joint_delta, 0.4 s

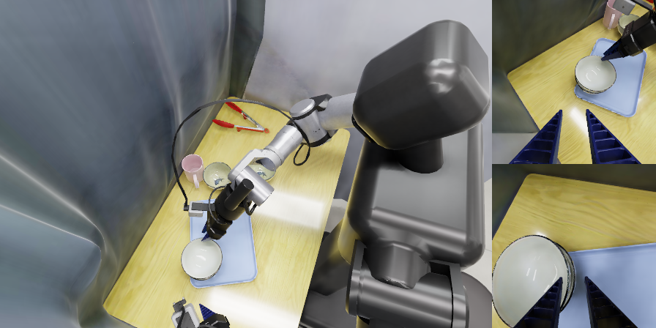R joints -61 -14 63 -80 -33 55 -33, 422 157 94, 43 48 -76, 44 -85 -28, 31. L joints 11 39 44 -122 84 88 130, 320 361 247, 59 -45 -67, -60 -80 -1, 33. Camera 188 351 997, 20 -47 -86, -92 -38 0

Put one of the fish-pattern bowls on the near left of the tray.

R553334463219508619580502 L500500500500500500500499
